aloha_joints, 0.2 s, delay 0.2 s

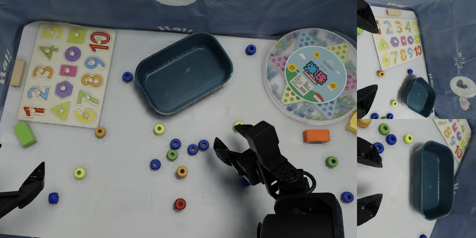R joints 17 -7 17 -136 30 63 42, 373 -88 80, 56 42 -72, 60 -80 1, 50. L joints 57 8 49 -161 27 48 -33, 267 333 222, 78 -22 -59, -28 -96 -2, 92. Camera 193 16 878, 25 2 -97, 10 -100 0
[0.999, 0.134, 0.849, -2.817, 0.471, 0.843, -0.571, 1.00, 0.294, -0.125, 0.296, -2.380, 0.524, 1.106, 0.726, 0.55]

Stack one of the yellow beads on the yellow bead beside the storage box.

[0.999, 0.134, 0.849, -2.817, 0.471, 0.843, -0.571, 1.00, 0.282, -0.025, 0.248, -2.350, 0.416, 1.169, 0.479, 0.56]
